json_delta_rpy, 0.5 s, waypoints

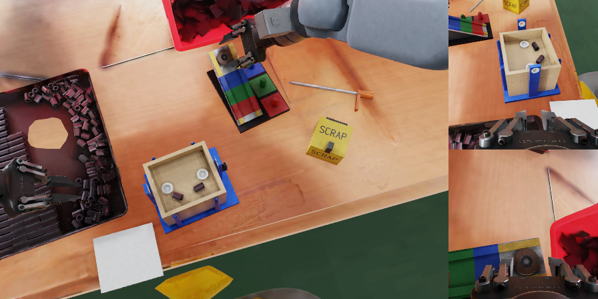R 704 -59 99, 37 50 -78, 90 2 44, 47. L 446 293 171, -3 -64 -77, -100 4 1, 21. Camera 210 80 837, 34 -9 -94, -27 -96 0

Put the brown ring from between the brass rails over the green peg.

{"right": {"position": {"x": -61.8, "y": -25.6, "z": 9.1}, "rotation": {"roll": -0.1, "pitch": 0.1, "yaw": 0.0}, "grip": 0.47}, "left": {"position": {"x": 0.1, "y": 0.1, "z": 0.0}, "rotation": {"roll": 0.0, "pitch": 0.0, "yaw": 0.1}, "grip": 0.21}}
